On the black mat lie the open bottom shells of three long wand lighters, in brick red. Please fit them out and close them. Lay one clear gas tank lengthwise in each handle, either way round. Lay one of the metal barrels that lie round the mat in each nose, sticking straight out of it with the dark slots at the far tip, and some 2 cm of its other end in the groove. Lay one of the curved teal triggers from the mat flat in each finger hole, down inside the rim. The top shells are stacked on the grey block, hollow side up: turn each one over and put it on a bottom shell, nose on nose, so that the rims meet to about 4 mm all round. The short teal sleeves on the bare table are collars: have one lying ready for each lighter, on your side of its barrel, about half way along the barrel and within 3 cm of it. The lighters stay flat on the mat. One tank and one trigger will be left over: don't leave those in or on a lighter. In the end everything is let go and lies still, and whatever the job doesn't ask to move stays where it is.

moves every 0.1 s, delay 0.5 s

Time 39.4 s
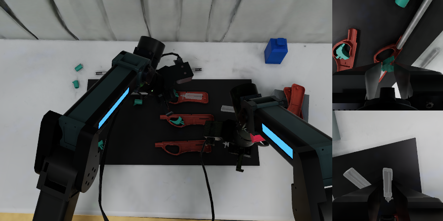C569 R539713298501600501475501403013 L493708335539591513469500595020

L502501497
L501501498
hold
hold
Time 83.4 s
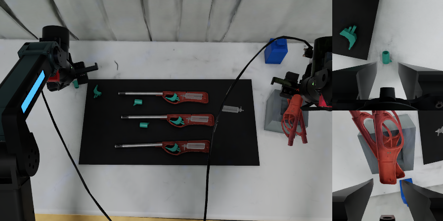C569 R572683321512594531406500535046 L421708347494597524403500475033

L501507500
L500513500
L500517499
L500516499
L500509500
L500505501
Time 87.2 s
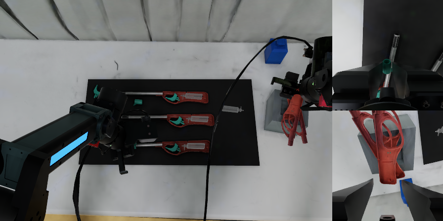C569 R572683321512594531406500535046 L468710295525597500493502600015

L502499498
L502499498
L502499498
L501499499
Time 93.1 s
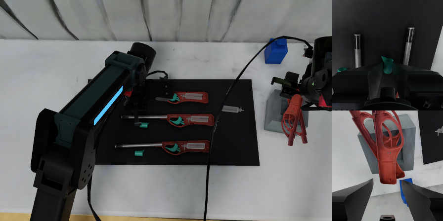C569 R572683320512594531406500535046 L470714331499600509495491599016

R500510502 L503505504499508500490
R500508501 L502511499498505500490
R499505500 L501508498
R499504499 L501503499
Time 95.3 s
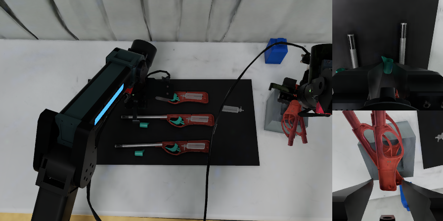C569 R571685318512594531406500535046 L470713332500600509504491600016

R500495500
R500497500
hold
hold
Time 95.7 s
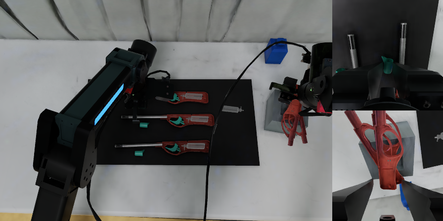C569 R571684318512594531406500535046 L470713332500600509504491600016

hold
R501500503
R501500505
R502502508
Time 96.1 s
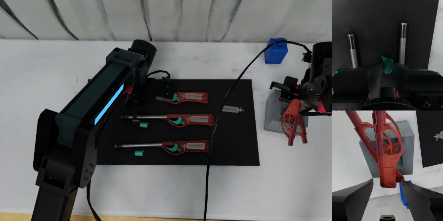C569 R571683318512594531406500535046 L470713332500600509504491600016

R503505508
R503507506499499501500
R503507504
R502511502
R500514501
R500517501
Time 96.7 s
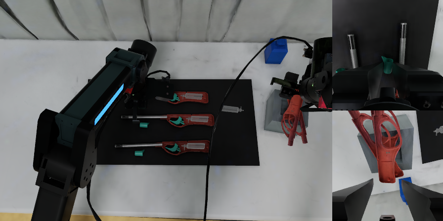C569 R571682320512594533406500535046 L470713332500600509504491600016

R500518500
R500514500
R500509501
R500506501
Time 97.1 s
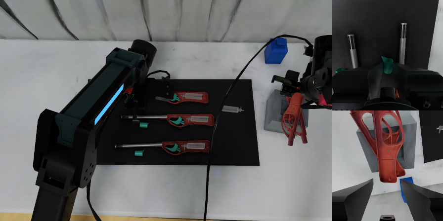C569 R572684322512594532407500536046 L470713332500600509504491600016

R500505500
R500505500
R500505500
R500505500
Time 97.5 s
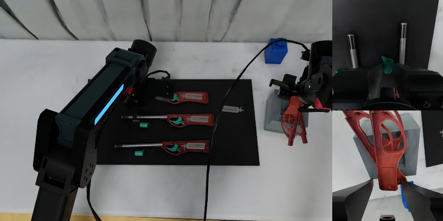C569 R572688322512594532407500536046 L470713332500600509504491600016

R500503499
hold
hold
hold
hold
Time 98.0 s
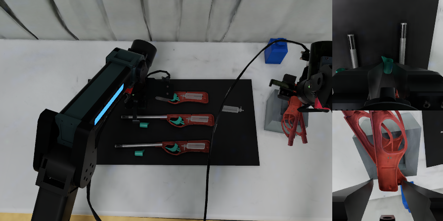C569 R572689322512594532406500535046 L470713332500600509504491600016

R500501500500500500473 L500500500500500500514
R500501500500500500473 L501500500500500500509
R500500500500500500485 L501500500500500500505
R500500500500500500490
R500500500500500500490
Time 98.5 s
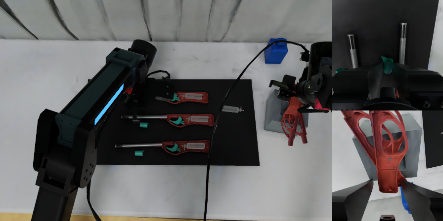C569 R572689322512594532406500535046 L470713332500600509504491600016

R500500500500500500490
R500499500 L500498500
R500497500 L500496500
R497489499 L500488498
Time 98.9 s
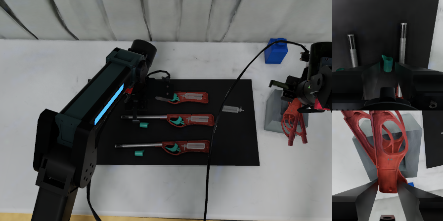C569 R572689322512594532406500535030 L470713332500600509504491600024

R495482498 L500480496
R474474492508508505490 L499467489493486492522
R454471486517516511490 L499460481485473484522
R437475485524522520490 L496462475478462480512
R433480486528526526490 L496467474474459480500
R433484486526526532490 L499471472471458482500
R433484488525524536490 L501473472469459483500
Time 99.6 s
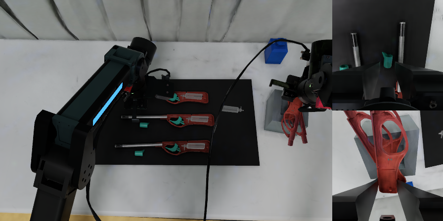C569 R570685320511594533407498538030 L471707331503600507500493600033

R432485488521521541490 L501475472467459484500
R431485487518518544490 L501475474466460485500
R430485486514515547490 L501473475465461486500
R429485486511513549490 L502471476465462486500
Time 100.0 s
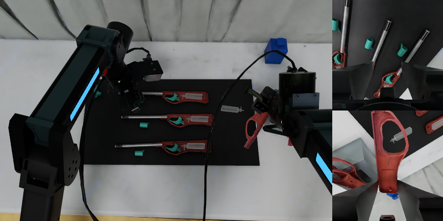C569 R543680311498582557426461555030 L469693324530595486455526585045

R428486486506510551490 L503472476464463486500
R429487486503507552490 L504473477463464487500
R434487489500504549490 L506475479465469488500
R439486492498502545490 L507477481468473489500
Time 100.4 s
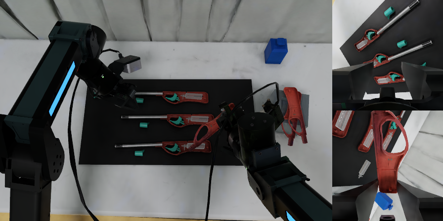C569 R516679303475562574470422555030 L468686316558577472432564535045

R459487499498501531490 L507484485479482492500
R476488503499501518490 L507489490489490496500
R490492504500501508490 L504494496496496498500
R496496501500501503490 L502496498
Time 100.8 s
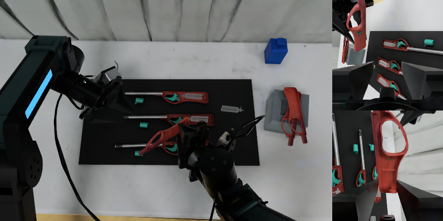C569 R488677297451538578524419554030 L469678306581552473442576470045

R499498500 L500497499
R500498501 L500498499
R500497501 L500498499
R500497500 L500497499
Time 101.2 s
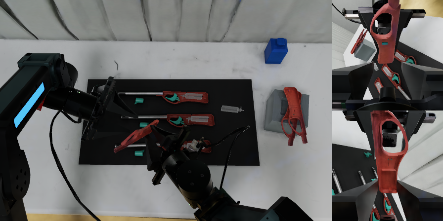C569 R477675297442525578545430555030 L471674302589541478454571447045

R500498500 L500498499
R500498500
R500498500
hold
